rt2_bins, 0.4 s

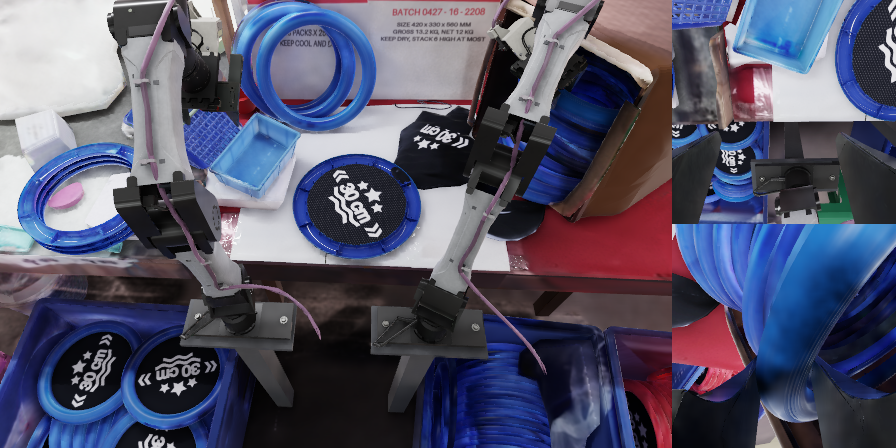R 389 -424 268, 38 -25 -89, 57 -70 44, 36. L 268 226 315, 46 -3 -89, -3 -100 2, 87. Camera -308 -41 867, 54 5 -84, 5 -100 -3

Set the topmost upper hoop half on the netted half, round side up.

0 128 128 129 127 128 128 255 128 128 128 128 128 128 0
